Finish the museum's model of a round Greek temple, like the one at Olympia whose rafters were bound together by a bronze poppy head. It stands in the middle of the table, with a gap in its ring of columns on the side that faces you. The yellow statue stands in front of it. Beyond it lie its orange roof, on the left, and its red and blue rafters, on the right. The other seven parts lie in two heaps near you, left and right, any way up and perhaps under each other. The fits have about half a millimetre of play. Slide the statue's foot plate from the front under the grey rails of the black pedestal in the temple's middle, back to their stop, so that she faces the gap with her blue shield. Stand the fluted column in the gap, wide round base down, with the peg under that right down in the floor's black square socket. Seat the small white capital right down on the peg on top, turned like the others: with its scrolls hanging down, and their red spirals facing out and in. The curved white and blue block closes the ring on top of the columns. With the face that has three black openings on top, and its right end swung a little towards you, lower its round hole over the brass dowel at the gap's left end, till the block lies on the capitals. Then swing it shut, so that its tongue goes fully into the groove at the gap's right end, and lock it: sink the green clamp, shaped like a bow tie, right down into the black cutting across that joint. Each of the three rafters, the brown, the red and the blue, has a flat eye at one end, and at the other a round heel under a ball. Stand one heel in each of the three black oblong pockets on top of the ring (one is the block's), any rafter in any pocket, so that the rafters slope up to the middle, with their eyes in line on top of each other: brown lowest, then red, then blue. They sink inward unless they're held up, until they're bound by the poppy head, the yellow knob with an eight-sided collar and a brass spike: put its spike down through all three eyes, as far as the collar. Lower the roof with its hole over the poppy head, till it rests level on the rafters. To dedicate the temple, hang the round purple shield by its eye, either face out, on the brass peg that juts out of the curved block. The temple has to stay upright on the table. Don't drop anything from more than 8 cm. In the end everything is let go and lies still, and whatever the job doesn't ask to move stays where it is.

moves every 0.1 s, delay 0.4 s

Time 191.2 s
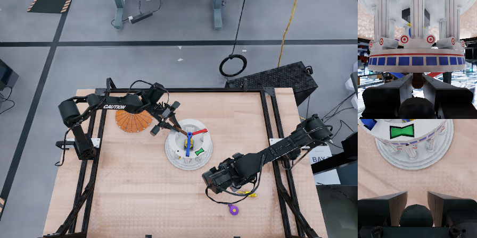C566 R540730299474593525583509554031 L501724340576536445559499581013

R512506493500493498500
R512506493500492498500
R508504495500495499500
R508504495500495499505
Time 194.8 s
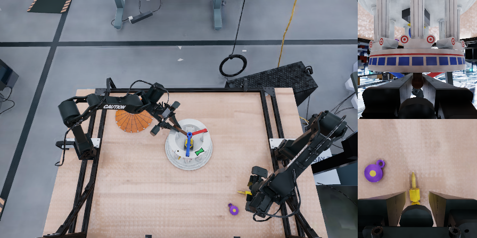C566 R574748278480598504529501596035 L501724340576536445559499581013

R504502498500498500500
R504502498501497499500
R504502498501497499500
R504501497
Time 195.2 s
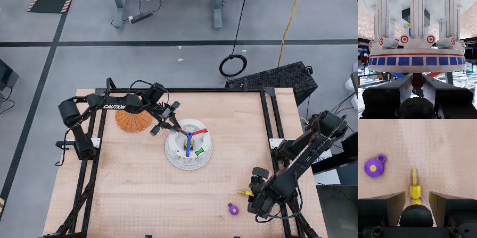C566 R575748278480598503525502597035 L501724340576536445559499581013

R504502498500498499500
R504502498500497499500
R503502499
hold
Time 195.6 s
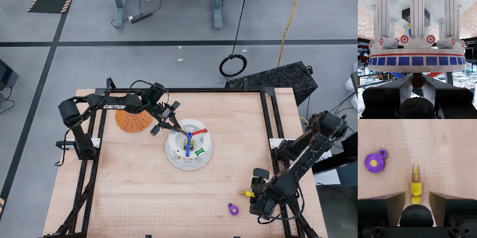C566 R577749277481598503522501598035 L501724340576536445559499581013

hold
hold
hold
R500504500
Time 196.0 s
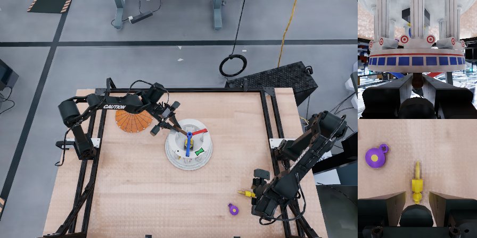C566 R578750276482598503520501598035 L501724340576536445559499581013

R499508501
R498509500
R498508499
R499507500
R499506500
R499506500
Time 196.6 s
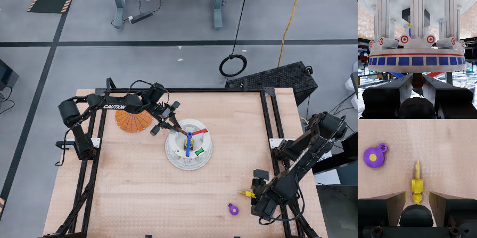C566 R578752276482598503520501598035 L501724340576536445559499581013

R499503500
R499503500
R499504500
R499505500
